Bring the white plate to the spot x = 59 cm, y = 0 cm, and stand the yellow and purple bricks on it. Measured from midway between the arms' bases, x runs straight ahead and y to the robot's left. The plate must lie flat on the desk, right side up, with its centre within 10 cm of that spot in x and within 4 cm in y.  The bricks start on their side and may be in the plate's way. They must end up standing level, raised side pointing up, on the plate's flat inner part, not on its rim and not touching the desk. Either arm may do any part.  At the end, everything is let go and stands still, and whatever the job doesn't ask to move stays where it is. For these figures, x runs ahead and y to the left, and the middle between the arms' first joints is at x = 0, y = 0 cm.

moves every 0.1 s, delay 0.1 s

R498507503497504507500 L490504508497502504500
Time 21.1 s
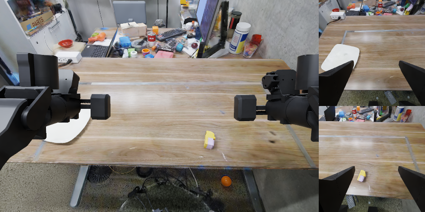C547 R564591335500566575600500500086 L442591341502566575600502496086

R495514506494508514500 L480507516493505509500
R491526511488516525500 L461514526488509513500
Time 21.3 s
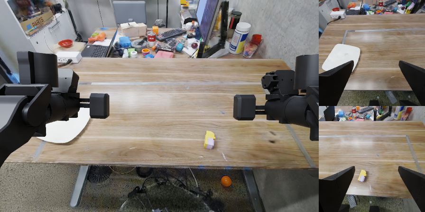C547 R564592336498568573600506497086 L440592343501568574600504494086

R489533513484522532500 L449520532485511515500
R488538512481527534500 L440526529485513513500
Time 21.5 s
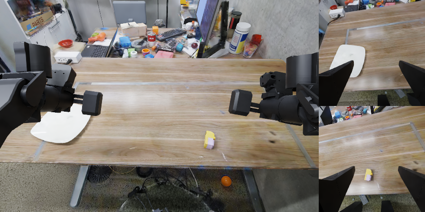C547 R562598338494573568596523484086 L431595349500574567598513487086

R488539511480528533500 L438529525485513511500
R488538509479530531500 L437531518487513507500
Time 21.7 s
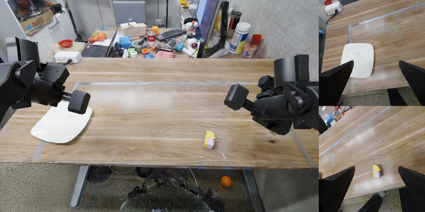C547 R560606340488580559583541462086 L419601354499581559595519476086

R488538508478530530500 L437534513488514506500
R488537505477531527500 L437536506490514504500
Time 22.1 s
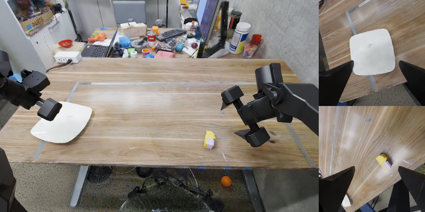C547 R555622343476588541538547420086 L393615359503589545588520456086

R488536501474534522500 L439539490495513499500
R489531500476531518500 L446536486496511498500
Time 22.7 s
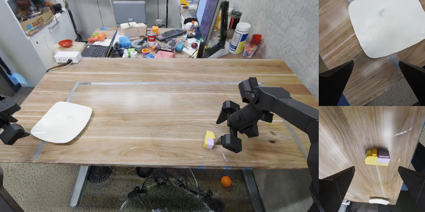C547 R549639343462591518473507404086 L364636352515592537577512437086

R499502500499503502500 L498501499
hold
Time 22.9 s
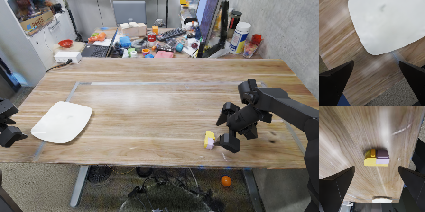C547 R548640343460590517468503405086 L363637351516592536577512437086

hold
hold
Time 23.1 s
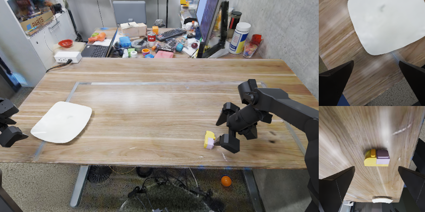C547 R548640343460590517468504405086 L363637351516592536577512437086

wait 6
R496509501500499499500 L500514502498501498500
R492518503500498499500 L502526504497502497500
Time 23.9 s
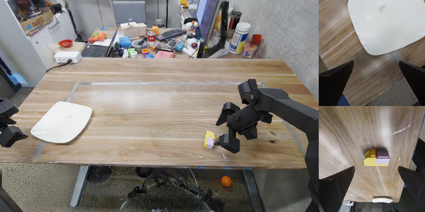C547 R548640343460590517468504405086 L363638351516592536577512437086

R489524503499498500500 L505537505497502497500
R489526502499498500500 L506539505498501498500
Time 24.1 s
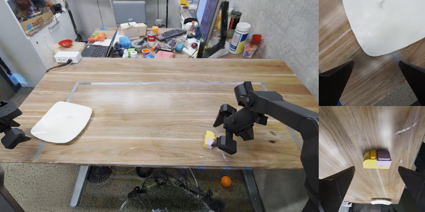C547 R546644344460590516470504405086 L363644352518592534576509435086

R491521503500499500495 L512526509
R493517503500500500495 L520512513
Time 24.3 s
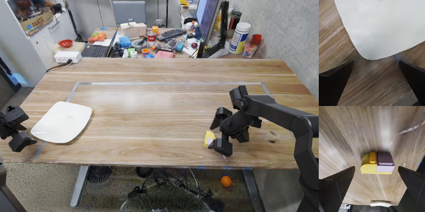C547 R544649344460590515472504404084 L365651353520592533575507435086

R496509502500500500492 L524502519500505500500
R499504499499500500492 L525500523499509500500
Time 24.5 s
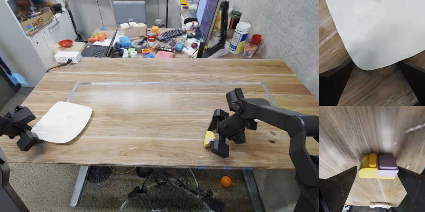C547 R543652345460590516471504404078 L369653356520592533575507434086

R500500500500500499492 L530499526500511500500
R500501500500500499492 L534500526500511500500
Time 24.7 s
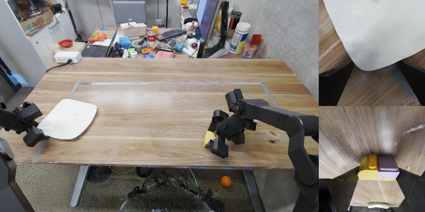C547 R543653345460590515471503404067 L374653360522593531570507429086

R500500501500500500492 L538500526500510500500
R500501500500500500492 L540499526500510500500
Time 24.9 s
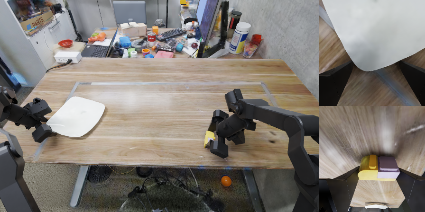C547 R543653345460591515472504404063 L382653365524593529565507424086

R500500500500500500492 L543499523500509500500
R500500500500500500495 L544500521500508500500
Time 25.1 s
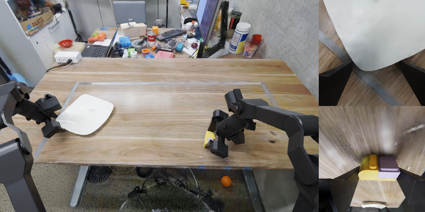C547 R543653345460590515472504404062 L390652370526593527559507420086

R500488500500500500492 L544501518500507499500
R500476500500500500495 L545500517501507499500
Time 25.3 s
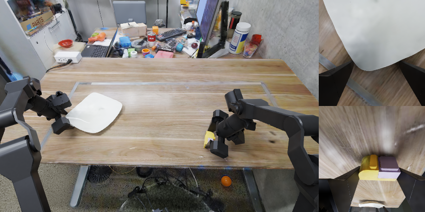C547 R543652345460590515472504404061 L399652374528593525555506416086

R496471512511488496495 L546500516501506499500
R492473522520476493495 L546500514501505499500
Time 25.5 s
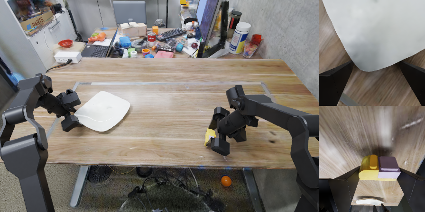C547 R542647345460590516473505404061 L408653377530592524551506414086

R487482530527468490506 L546499513501504499500
R486490532528466488500 L547498512501504498500
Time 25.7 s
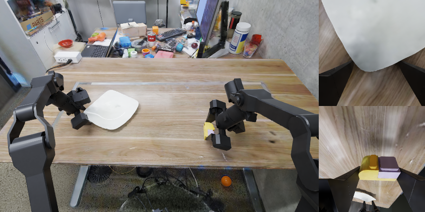C547 R541643350462590523493522403061 L417653380531592524548507412086

R486495531528467486500 L547499510500503498500
R484496531528466485500 L548499509501502498500
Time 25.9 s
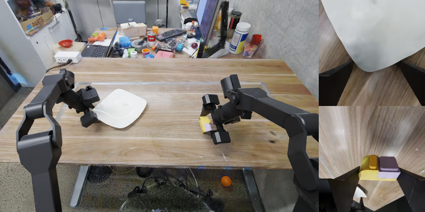C547 R538641356463588531518539410061 L426653382533592524546507411086

R483496530528468484500 L548500508501502498500
R482496529528468483500 L548499508
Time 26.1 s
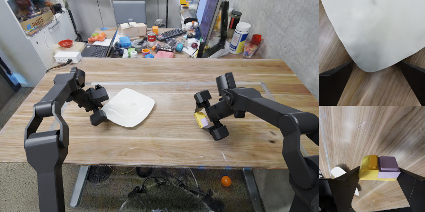C547 R535641363464585539543552426061 L436653383534591523544506411086

R481495528529469482500 L548498508501501498500
R480494527529470481500 L548499507501501498500
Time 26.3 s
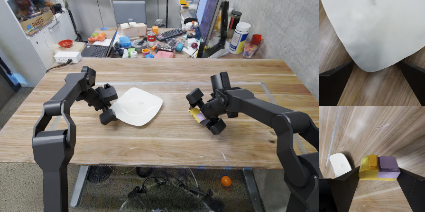C547 R532641368465581547564558449061 L445653384535591523543506410086

R479495525529471480500 L548500507501501497500
R478495524529472479500 L547499506501501497500
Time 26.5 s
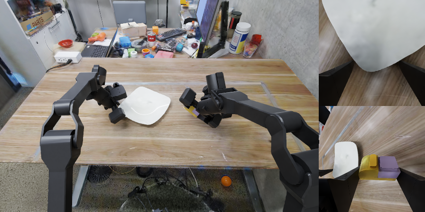C547 R528640374464575556579556476061 L455652386537590524543507410086

R477496522530474477500 L547499506501501498500
R477496521531475476500 L547498506502500498500
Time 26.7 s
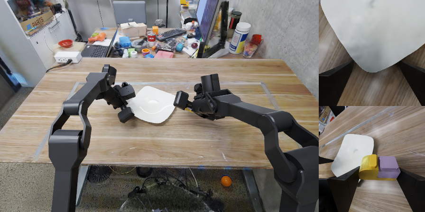C547 R524639379463569563589545503061 L464652387538589524542506410086

R478498517527479478500 L538499505501500498500
R481498514524482480500 L528500504501500498500
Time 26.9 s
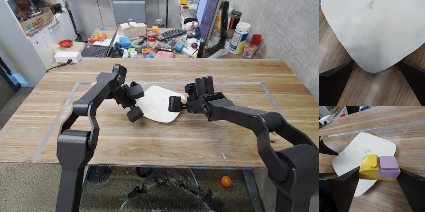C547 R519639383463561570593526526061 L474652388539588525542507410086

R486497509518488486500 L501495500
R490500505512492490500 L479489496
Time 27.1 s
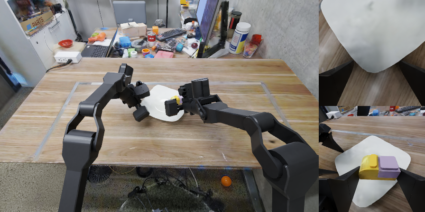C547 R516638386462555574591510540061 L478652388540588525542507410086

R496500502505496495500 L457476491499499501500
L446466488500499502500
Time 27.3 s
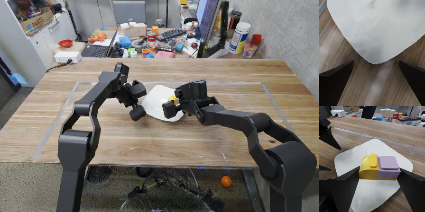C547 R514638387461552576589502545061 L472649387540588526543507410086

L447463486500499503500
L453466484
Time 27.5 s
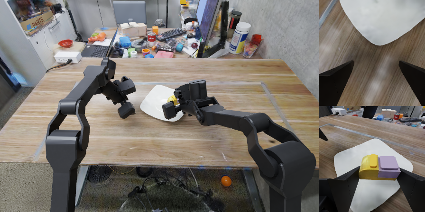C547 R514638387461552576589500546061 L461642385539588526543507410086

L468475487
L478483490500500501500
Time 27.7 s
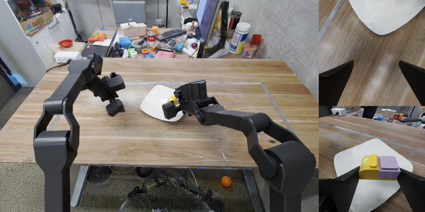C547 R514638387461552576589500546061 L452636382538589526543507410086

L490492495
L498497498
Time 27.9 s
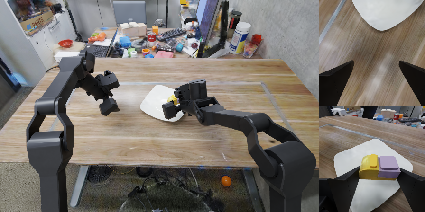C547 R514638387461552576589500546061 L449633381538589526543507410086

hold
hold
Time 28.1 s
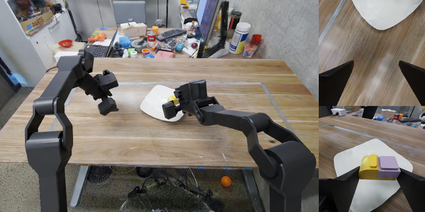C547 R514638387461552576589500546061 L449632380538589525543507410086

hold
hold
